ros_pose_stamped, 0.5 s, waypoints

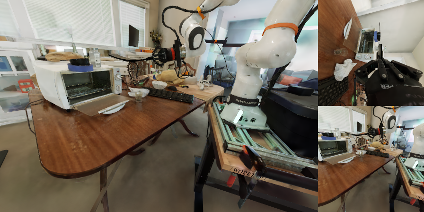R 536 -12 272, 87 43 -25, 27 0 96, 4. Camera 263 657 310, 24 -87 -43, -95 -30 7
pose: {position: {x: 0.5363, y: -0.0120, z: 0.2721}, orientation: {x: 0.457, y: 0.645, z: 0.538, w: 0.293}}
gripper: {position: 0.0043}

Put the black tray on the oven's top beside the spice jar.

pose: {position: {x: 0.6355, y: -0.0158, z: 0.2566}, orientation: {x: 0.461, y: 0.650, z: 0.529, w: 0.292}}
gripper: {position: 0.0000}
